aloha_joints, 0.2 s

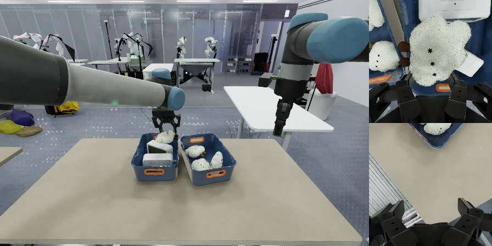R joints -188 -105 109 -94 -90 -67, 397 -332 307, 0 0 -100, 85 -53 0, 85. L joints -219 -53 73 -116 -89 142, 668 44 146, 10 -5 -99, 2 100 -5, 54. Camera -78 -36 558, 90 0 -44, 0 -100 0
[-3.823, -0.932, 1.271, -2.019, -1.555, 2.477, 0.63, -3.290, -1.829, 1.899, -1.639, -1.570, -1.163, 1.00]

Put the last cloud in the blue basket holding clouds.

[-3.969, -0.818, 1.083, -2.008, -1.546, 2.407, 0.36, -3.290, -1.829, 1.899, -1.639, -1.570, -1.163, 0.99]
